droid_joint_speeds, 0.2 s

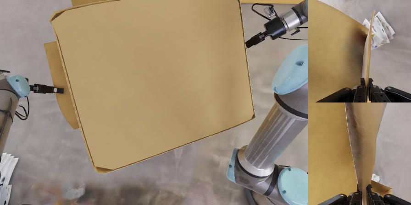R joints 49 -72 85 -59 -48 91, 542 -440 461, 5 85 -53, 52 -48 -71, 10. L joints 94 -72 89 -96 -146 49, 576 332 480, -5 -83 -55, 60 41 -69, 7. Camera 20 -1 1162, 49 -3 -87, -26 -96 -11

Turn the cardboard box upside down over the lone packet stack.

[0.05, 0.04, -0.05, 0.02, -0.07, 0.18, 1.00, 0.02, 0.08, -0.04, 0.16, 0.00, 0.03, 1.00]
